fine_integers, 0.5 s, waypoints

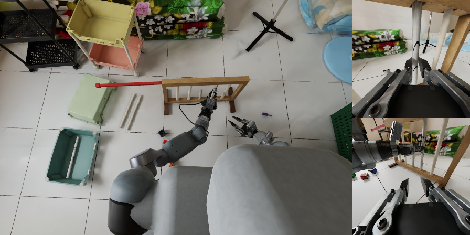R 389 -191 136, 61 72 -34, 76 -65 0, 33. L 547 -84 175, 95 -31 -7, -31 -95 0, 16. Camera 75 114 1201, 28 1 -96, 6 -100 0
38928,-19085,13610,-20309,-9415,-14296,3311,54735,-8364,17493,21246,-3324,19855,1561

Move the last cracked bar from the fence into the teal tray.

38946,-19112,13612,-20312,-9414,-14289,3364,54771,-8370,18182,21286,-3306,19791,0
